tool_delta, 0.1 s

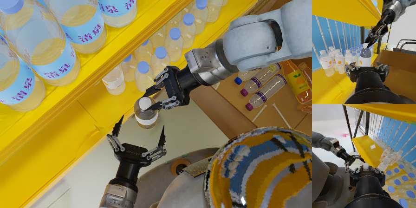R -23 884 204, -66 72 -22, -31 0 95, 28. L -31 965 180, 24 30 92, 97 0 -25, 104. Camera 1561, 0 97 22, 100 0 0

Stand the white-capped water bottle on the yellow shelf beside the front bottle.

R500500500500500500472 L502500525500501500500
